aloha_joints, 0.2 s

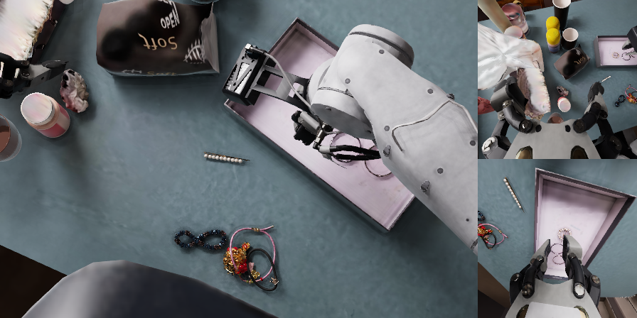R joints -7 -75 -11 -74 -19 -23 62, 426 -2 74, 0 18 -98, 100 -5 0, 23. L joints 110 -80 -122 -134 50 -29 -60, 352 343 218, 79 -22 -57, -26 -97 2, 120. Camera 197 -3 1033, 14 6 -99, 40 -92 0
[1.925, -1.401, -2.135, -2.335, 0.881, -0.501, -1.048, 1.00, -0.115, -1.302, -0.198, -1.291, -0.328, -0.404, 1.086, 0.19]

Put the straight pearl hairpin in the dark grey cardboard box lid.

[1.925, -1.401, -2.135, -2.335, 0.881, -0.501, -1.048, 1.00, -0.110, -1.331, -0.199, -1.356, -0.329, -0.400, 1.102, 0.18]
